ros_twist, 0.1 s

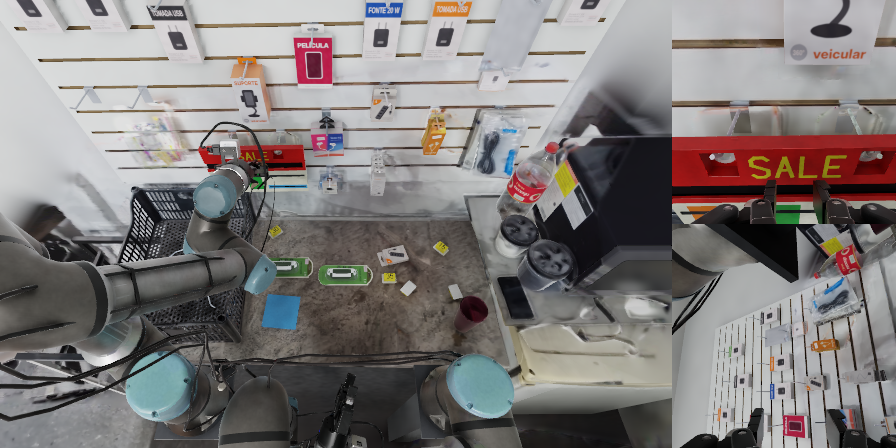R 42 -68 181, 74 -32 60, 64 3 -77, 52. L 557 209 429, 82 0 -57, 0 -100 0, 32. Camera -128 -32 1162, 55 0 -83, 0 -100 0

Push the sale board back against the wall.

right_twist: {linear: {x: 0.000, y: 0.000, z: 0.000}, angular: {x: 0.00, y: 0.00, z: 0.00}}
right_gripper: {position: 0.052}
left_twist: {linear: {x: 0.011, y: 0.003, z: -0.003}, angular: {x: 0.00, y: 0.00, z: 0.00}}
left_gripper: {position: 0.032}
